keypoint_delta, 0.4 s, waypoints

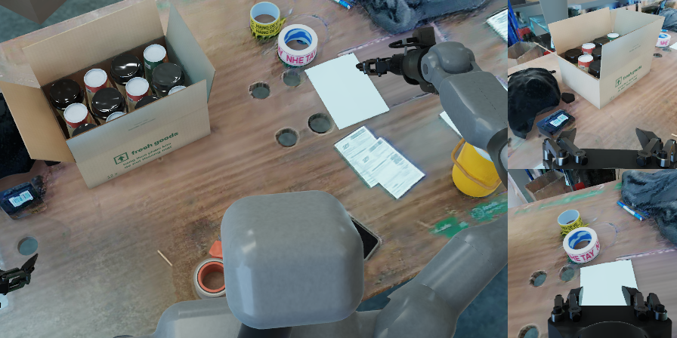R 282 1291 979, -38 73 56, 91 20 36, 60. L -474 1220 467, 22 58 78, 96 1 -28, 89. Camera 1461, 0 88 47, 100 0 0

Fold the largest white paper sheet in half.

R498499500496499499504501503
